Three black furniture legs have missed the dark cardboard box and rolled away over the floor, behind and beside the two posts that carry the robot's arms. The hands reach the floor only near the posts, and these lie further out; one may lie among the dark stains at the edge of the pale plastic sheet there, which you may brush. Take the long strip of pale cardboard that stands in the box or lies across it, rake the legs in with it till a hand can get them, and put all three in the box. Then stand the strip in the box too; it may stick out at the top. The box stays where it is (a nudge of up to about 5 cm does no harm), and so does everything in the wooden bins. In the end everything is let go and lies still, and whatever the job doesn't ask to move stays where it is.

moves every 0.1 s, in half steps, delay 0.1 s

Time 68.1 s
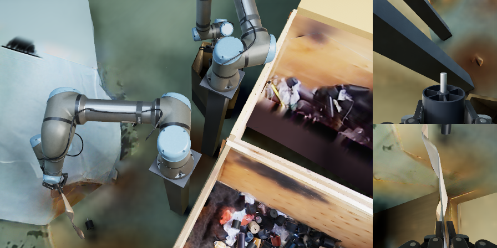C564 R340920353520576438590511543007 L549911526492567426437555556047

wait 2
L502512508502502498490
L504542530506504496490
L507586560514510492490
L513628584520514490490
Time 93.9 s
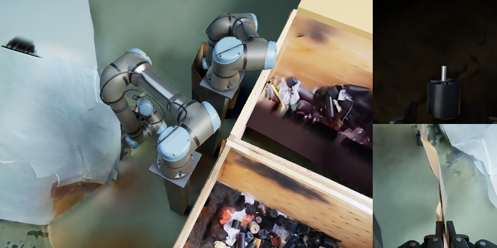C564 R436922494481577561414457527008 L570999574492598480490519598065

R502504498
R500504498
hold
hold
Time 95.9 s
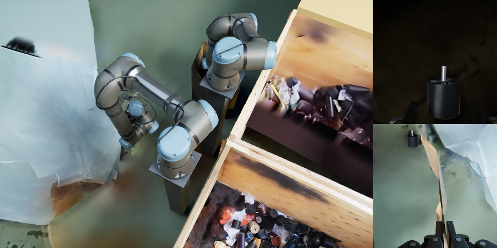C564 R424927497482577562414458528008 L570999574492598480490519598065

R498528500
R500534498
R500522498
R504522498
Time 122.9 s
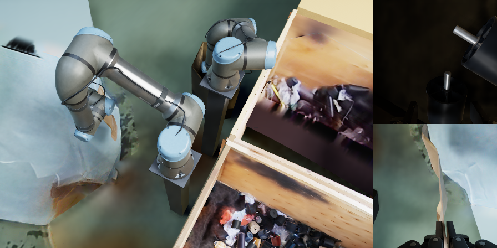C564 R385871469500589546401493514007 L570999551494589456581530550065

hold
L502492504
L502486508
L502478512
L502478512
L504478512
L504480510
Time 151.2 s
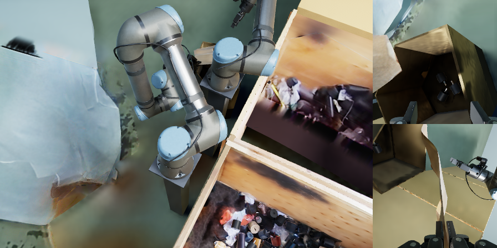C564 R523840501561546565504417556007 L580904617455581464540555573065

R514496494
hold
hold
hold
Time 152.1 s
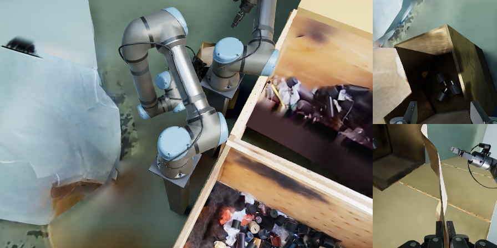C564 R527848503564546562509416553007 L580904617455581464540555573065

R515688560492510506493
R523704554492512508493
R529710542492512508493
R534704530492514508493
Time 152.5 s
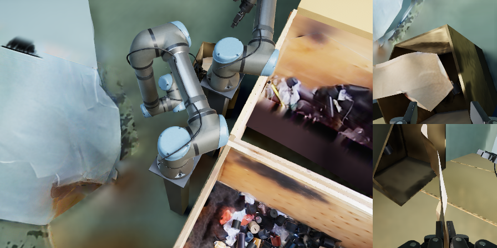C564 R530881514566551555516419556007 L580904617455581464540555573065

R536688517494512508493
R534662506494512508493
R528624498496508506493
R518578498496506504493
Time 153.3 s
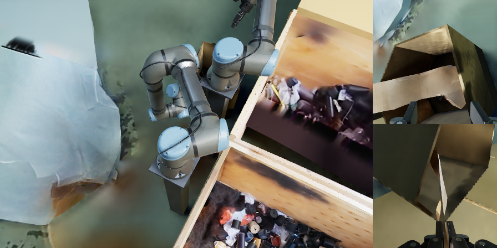C564 R537921517567558546526423558007 L580904617455581464540555573065

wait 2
R500504500
R500504500
R500510502
R500512502
R500516502
R500514502
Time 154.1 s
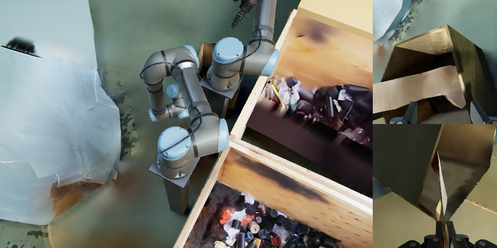C564 R537922517567558546526423558007 L580904617455581464540555573065

R500514502
R502512502
R502508500
R500506500
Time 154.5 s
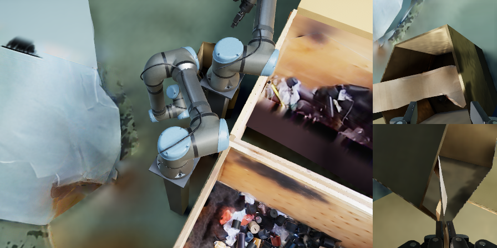C564 R538924517567558546526423558007 L580904617455581464540555573065

R500508500
R500510502
R500508502
R500506500500498498493
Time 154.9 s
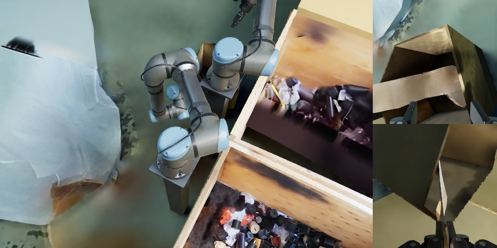C564 R538926517567558546526423558007 L580904617455581464540555573065

R500506500
R500506502
R498504502
R500504500
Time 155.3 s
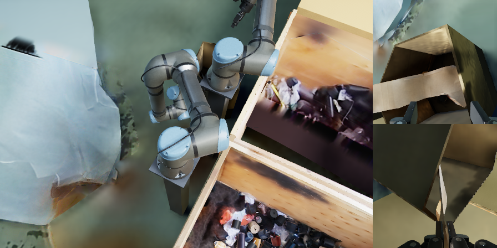C564 R538927518567557547525423558007 L580904617455581464540555573065

R500504500
R500506502
R500506502
R500506500
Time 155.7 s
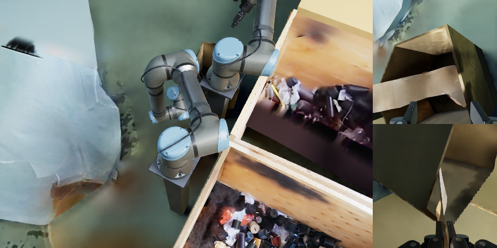C564 R538927518567557547525423558007 L580904617455581464540555573065

R500504500
R500506500
R500506502
R500504500500500500540
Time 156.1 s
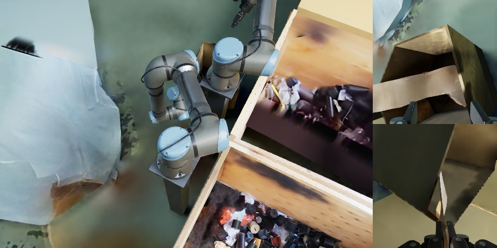C564 R538928518567557547525423558007 L580904617455581464540555573065

R500502500500500500540
R500500498500500500540
R500500500500500500540
R500500500500500500539
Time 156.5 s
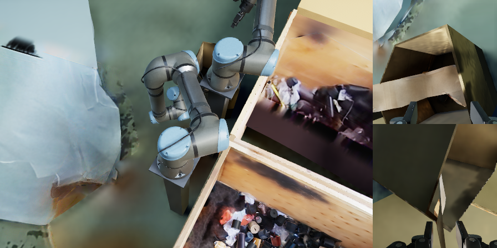C564 R538929518567557547525423558037 L580904617455581464540555573065

R500500500500500500526
R500500500500500500514
hold
hold
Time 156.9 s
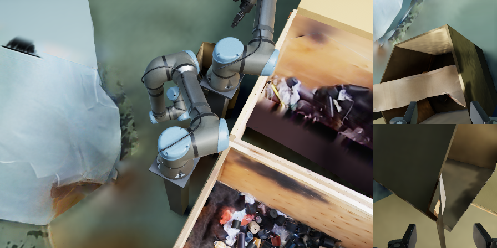C564 R538929518567557547525423558070 L580904617455581464540555573065

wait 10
R486492494
R456472477
R421444455
R403420441
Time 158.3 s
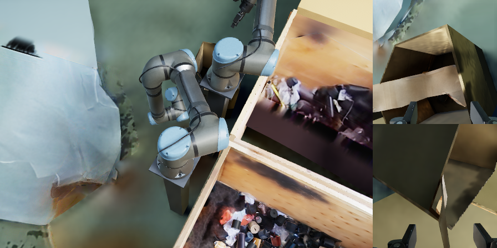C564 R533926515567558546525423559070 L580904617455581464541555573065

R413416439
R441434455
R472466480
R492488496
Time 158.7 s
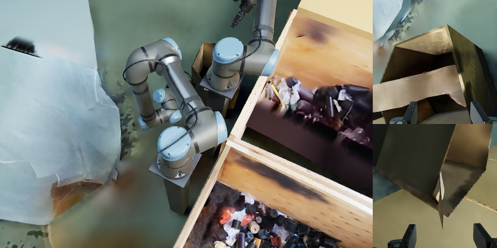C564 R520914505567558547525423559070 L580904617455581464540555573065

hold
hold
hold
hold
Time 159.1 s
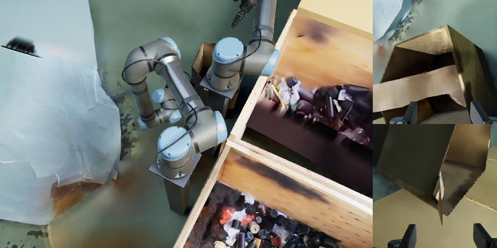C564 R519913505567558547525423559070 L580904617455581464540555573065

hold
hold
hold
hold
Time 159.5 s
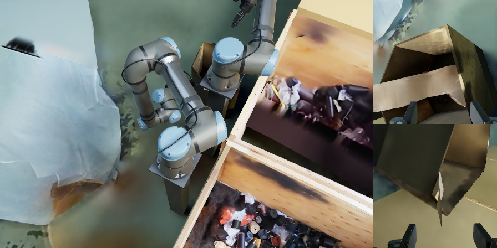C564 R519913505567557547525423558070 L580904617455581464541555573065

hold
hold
hold
hold
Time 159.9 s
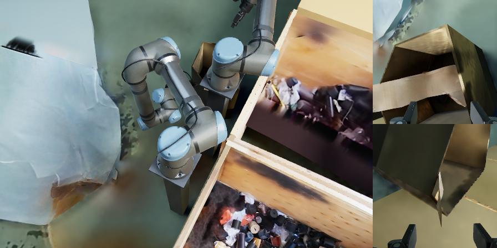C564 R519913505567557547525423558070 L580904617455581464541555573065

done
